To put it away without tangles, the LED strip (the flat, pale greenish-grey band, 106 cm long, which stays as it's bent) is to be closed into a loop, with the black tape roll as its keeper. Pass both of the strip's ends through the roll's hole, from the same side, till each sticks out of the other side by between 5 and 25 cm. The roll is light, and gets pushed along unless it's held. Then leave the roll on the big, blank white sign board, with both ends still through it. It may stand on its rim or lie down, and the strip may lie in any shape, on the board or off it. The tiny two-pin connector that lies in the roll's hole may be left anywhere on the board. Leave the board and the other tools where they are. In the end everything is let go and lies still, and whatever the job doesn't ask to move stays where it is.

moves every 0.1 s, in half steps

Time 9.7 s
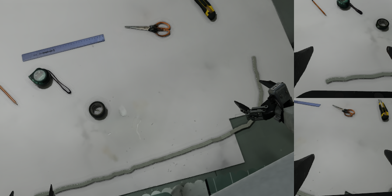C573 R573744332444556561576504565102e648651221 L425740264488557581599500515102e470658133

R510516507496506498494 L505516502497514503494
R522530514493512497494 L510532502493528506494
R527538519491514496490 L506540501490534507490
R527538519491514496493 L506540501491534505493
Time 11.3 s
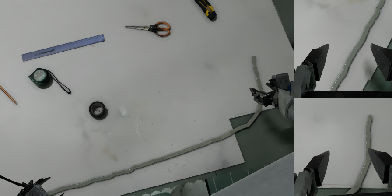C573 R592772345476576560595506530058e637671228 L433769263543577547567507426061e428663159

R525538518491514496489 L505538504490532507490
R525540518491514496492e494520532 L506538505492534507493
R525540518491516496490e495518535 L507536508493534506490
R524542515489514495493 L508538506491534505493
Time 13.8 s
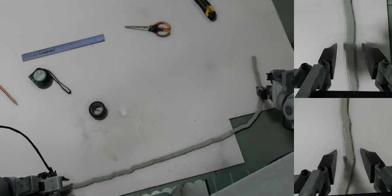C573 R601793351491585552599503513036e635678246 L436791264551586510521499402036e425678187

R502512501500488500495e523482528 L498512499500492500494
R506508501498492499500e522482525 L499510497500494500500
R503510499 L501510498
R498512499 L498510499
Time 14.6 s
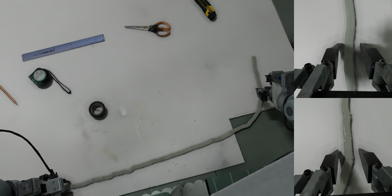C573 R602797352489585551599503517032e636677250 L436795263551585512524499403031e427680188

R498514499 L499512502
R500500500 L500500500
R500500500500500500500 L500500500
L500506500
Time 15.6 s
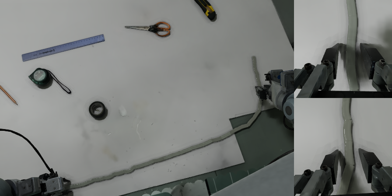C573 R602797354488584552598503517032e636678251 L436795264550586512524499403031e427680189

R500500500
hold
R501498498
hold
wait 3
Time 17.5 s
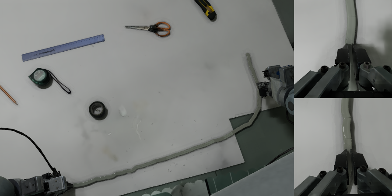C573 R598794357482585550595503530006e638675256 L439794264550586512524499403006e428680187

R443484538500466500494 L552490517
R442494536500468500494 L557496519501504498494
R455498528500476500494 L549498513
R454500523499478497494 L545496516
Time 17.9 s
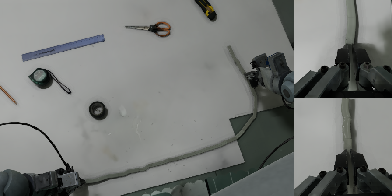C573 R587792364472585545587503549006e638674266 L448793267551585511523499403006e430682187

R442502522499472497494e490496557 L548498515500504500494
R447500520500476500494e490494551 L548496515
R451500515500476500494 L547496517
R440504506498472499494 L549498518
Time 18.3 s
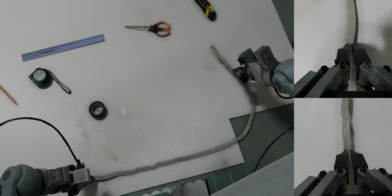C573 R576792367464585539576503565006e635674276 L457793270551586510521499402006e432684188

R446502509500478500494 L545498516
R446500504500478500494 L545496516503504499494
R437504494500472500494 L546498519
R442502493500478500494 L546496519
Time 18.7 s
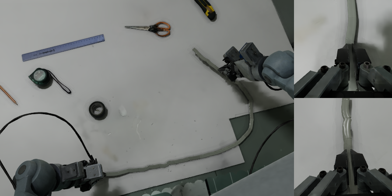C573 R564791368457585532563503577006e632675282 L466793273551585510520499402006e435686190

R443502490500478500494 L546496519501504498494
R438502483498472499494 L546498520
R445500486500476500494 L544498520
R445500486500476500494 L543496521
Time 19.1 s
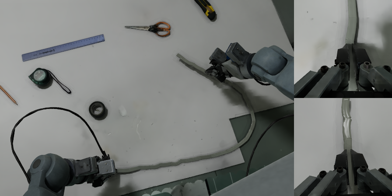C573 R553791366453585524549503587006e628675287 L474794276552585509519499402006e439689192

R439502475498472499494 L546496525500502500494
R445500480500478500494 L542494523
R446500478500476500494 L540496524
R441502469500472500494 L541498525502504501494
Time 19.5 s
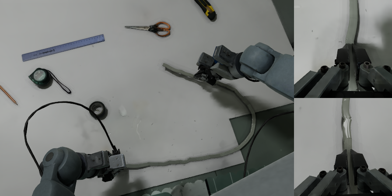C573 R541791361449585515532503595006e624676292 L483794281551585508518499402006e442691195

R447500476499478502494 L542496523
R450502471500476500494 L540498522
R448502465501472498494 L541498527
R449500468499476502494 L540496524
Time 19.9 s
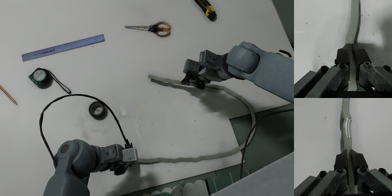C573 R530791355447585505514503599006e619677296 L492793285552585508517499401006e446694199

R450500469499476502494 L536500523500502500494
R451502463501472498495 L541502527
R452500465500476500494 L539500526500504500494
R452498465500478500494 L536502523
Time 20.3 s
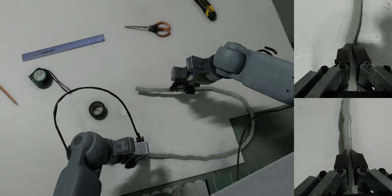C573 R521791349447585496497502600006e614678299 L499794290552585507515499401006e450696204

R456500465500476500495 L533504524
R455500464498476499495 L536504523
R476502480498488499494 L520502513
R482502486500490500494 L513502510
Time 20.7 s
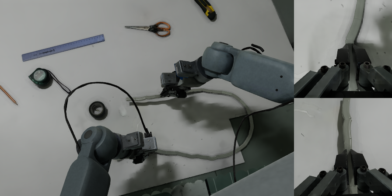C573 R513791344448585489484503599006e609678302 L505794293552585507515499401006e453697208

R484504482500488500494 L514502513500502500494
R479502479500488500494 L518502514e497498521
R482500486500490500494 L512502512e494496519
R488502488500492500494 L507502508
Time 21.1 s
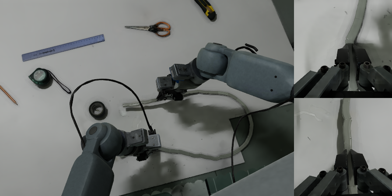C573 R510791341449585485476503597006e607679303 L508795295552585506514499401006e453697211

R489502491500494500494 L507500508
R490502489500494500494 L509500509
R490500489500494500494 L509500509
R490502489498494499494 L507500508
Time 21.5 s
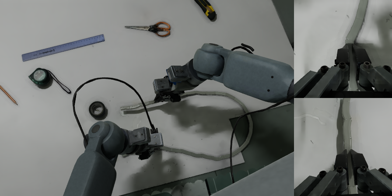C573 R507791339449585483473503596006e606679304 L510795297552585506514499401006e454697213

R493502492 L506500507e491496511
L501500503e490496508
L496500500
hold
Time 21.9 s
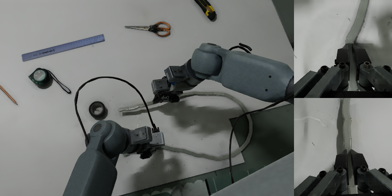C573 R507791338450585482472503596006e605679304 L511795297552585506514499401006e453697214

hold
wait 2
L497500501500502500521
L500500500500502500521
L500500500500500500516
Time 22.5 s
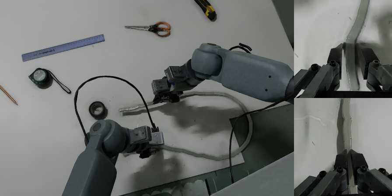C573 R507791338450585482472503596006e605679304 L510795297552585506513499401023e453697214

L501500498500500500505
hold
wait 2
L487472501503494497500
L471444500505486494500
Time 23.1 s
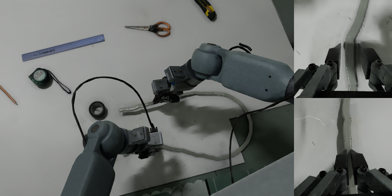C573 R507791338450585482472503596006e605679304 L508792297553585509516500401025e451696211

L456444506508480493509
L455456513509476491509
L448474514509472489514
L438486516510470487509
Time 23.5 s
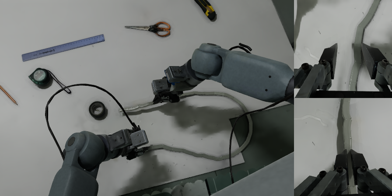C573 R507791338450585482472503596006e605679304 L498784300556579524534504406038e447694200

L434492514510470487513
L433494514509468489509
L433496514509468489513
L433496514510468487509
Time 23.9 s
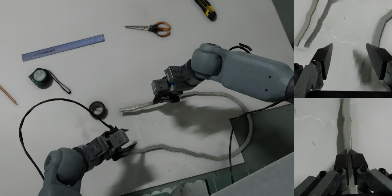C573 R507791338450585482472503596006e605679304 L486782304556572542554507416052e448693191

L433498514509468489513
L432498511508468488509
L434498514510470487513
L433500518509468489509
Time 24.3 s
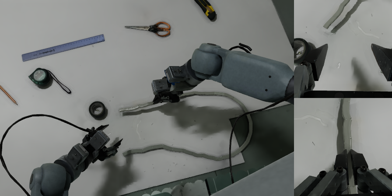C573 R507791338450585482472503596006e605679304 L473781307550563559572508431066e450693186

L438508525508468488513
L446510533510470487509
L449518545509470489512
L457522547507474490509
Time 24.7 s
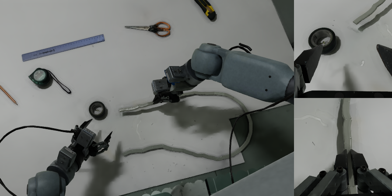C573 R507791338450585482472503596006e605679304 L463783315541555573586505448080e455695188

L469518545506480492506
L473518536502484495508
L480514530502488495507
L484510526504490495505
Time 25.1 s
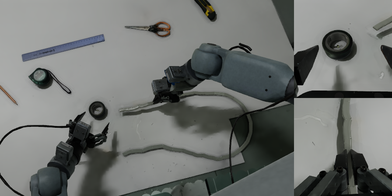C573 R507791338450585482472503596006e605679304 L459786322535551579590503458089e458697195

L487510520503490497500
L491508516502492496500
L493504515502494496500e492500512
L489504515501494498500e488498512
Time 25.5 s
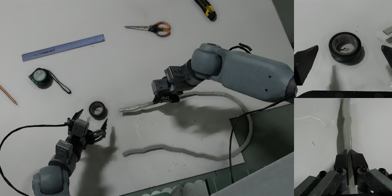C573 R507791338450585482472503596006e605679304 L457787326532549581593501463090e458698198

L492508512501496498500
L492506512503496499500
L496504509
L498502505
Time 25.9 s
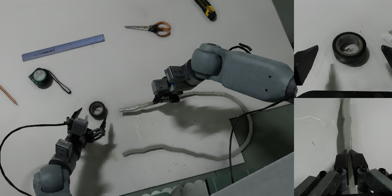C573 R507791338450585482472503596006e605679304 L456788327531548582593501464090e458698200

hold
hold
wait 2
L505508513
L511520525
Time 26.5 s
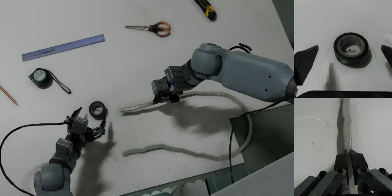C573 R507791338450585482472503596006e605679304 L456789329530548583594501465090e458698202

L513526530498500499491
L512530527498500499491
L506524516500500500481
L504520502498500499485
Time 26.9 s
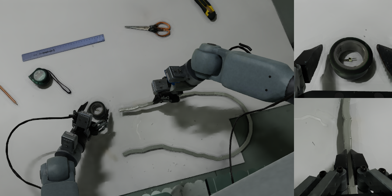C573 R507791338450585482472503596006e605679304 L458794334531547583594501465075e459699210

L500512496498500499467e488496503
L499504497500500500474e487496499
L498500499499500502483
L498502499500500500489
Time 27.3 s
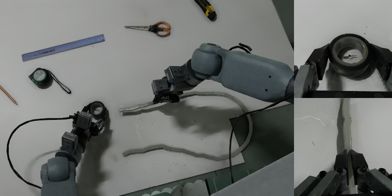C573 R507791338450585482472503596006e605679304 L458794334530548583594501465057e458698211

L501500498500500500489
L502502496500500500489
L501492498
L498482499
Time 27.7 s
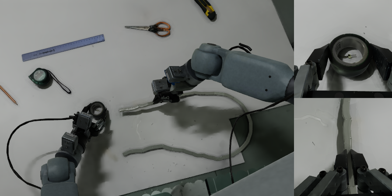C573 R507791338450585482472503596006e605679304 L458794333530548582594501465057e458698209

L495462496492492490490
L492444494486482478490
L491446496486480476490
L492462494486480476490e498496466
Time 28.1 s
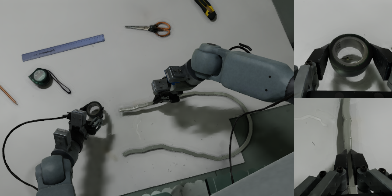C573 R507791338450585482472503596006e605679304 L456786332528553580596483478057e459698201

L491478491486478476490e497498477
L492490490485480476490
L495494491485480476490
L490492493485478476490
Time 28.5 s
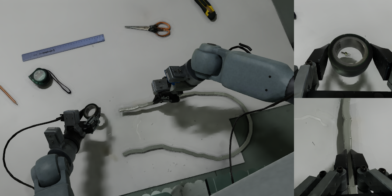C573 R507791338450585482472503596006e605679304 L454784330525558577593464496057e459698198

L491494491485478476490
L489496491485478476490
L488496492485478476490e499500497
L488496492485478476490e494498499
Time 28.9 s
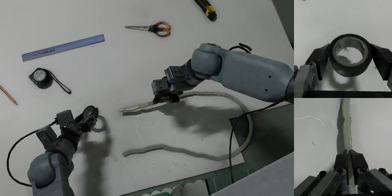C573 R507791338450585482472503596006e605679304 L452784328524563574584448517057e462699198

L488498488482480477490
L488494492485480476490
L487492494485478476490
L485496493485478476490e493498506
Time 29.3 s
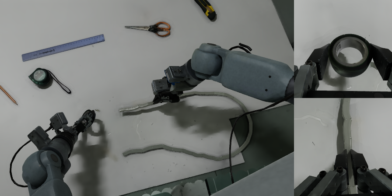C573 R507791338450585482472503596006e605679304 L449783326526568569569437536057e463699199

R489496491 L486494496485478476490e447486491
R479492484 L485500489482480477490
R469488477502502501494 L491502485481482478490
R468490474 L492500488484482477490
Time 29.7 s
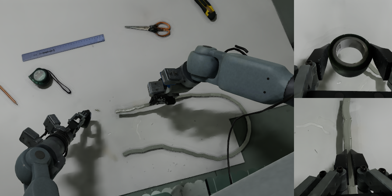C573 R503789336450585483473503596006e604680304 L446783325528571565549431554057e453697198

R468490473 L491500487484482477490e455484502
R469488475500502500494 L488502488482480477490e463486505
R471490476 L488504488481480478490
R470490473500502500494 L487504490482480477490
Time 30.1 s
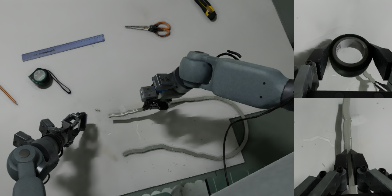C573 R497787331450585484474503596006e603681302 L444783322531574560528433569058e448694199

R469490475 L488502492483478475490e481494513
R469490475499502502494 L484506491482480477490
R481494485 L490506493490488489490
R486494487 L492508494492488488490
